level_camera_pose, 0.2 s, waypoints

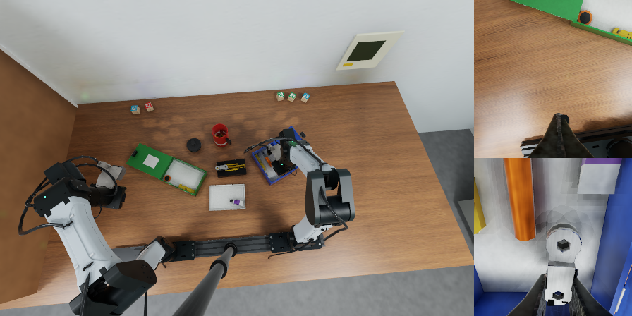R 195 866 263, 0 100 1, 88 -1 48, 20. L -399 682 115, 3 98 20, 99 0 -12, 0. Camera 896, -1 94 34, 100 1 0
R549717316500600501588499548020 L400671279503598520599500488000

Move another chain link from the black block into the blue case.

R549720315501600500587500549019
